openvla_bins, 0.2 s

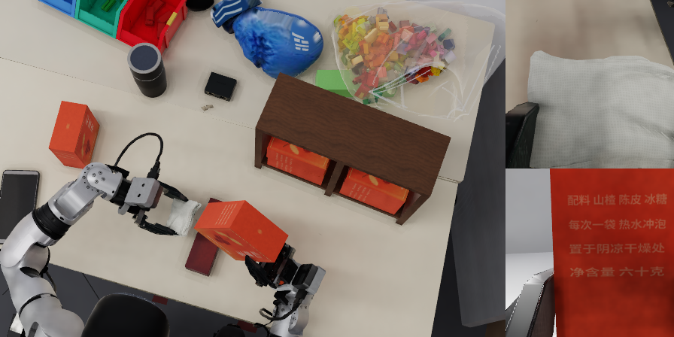R 8 130 1164, -45 -58 -68, 46 -80 38, 49. L -133 89 1270, 86 40 30, -31 90 -31, 55. Camera 1392, 0 -29 -96

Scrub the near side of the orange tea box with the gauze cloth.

126 128 128 128 128 128 23 125 120 107 118 144 121 46
